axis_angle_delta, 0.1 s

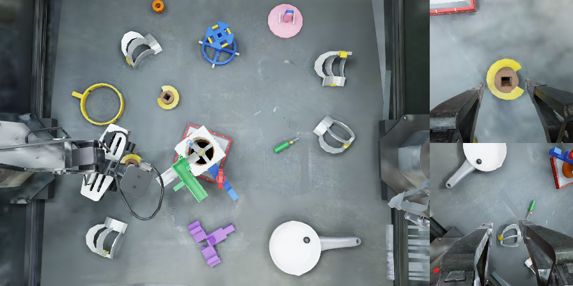R -79 -291 245, -18 41 -89, 58 78 24, 30. L -14 203 38, -9 -23 -97, -93 38 -1, 49. Camera -4 6 721, 6 0 -100, 0 -100 0

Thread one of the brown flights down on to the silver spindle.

right position: 0.0 0.0 0.0; rotation: -0.12 0.39 -0.91 0.1; gripper: 3.0
left position: -0.3 -0.4 -0.7; rotation: -0.53 -0.20 -0.82 0.9; gripper: 4.9
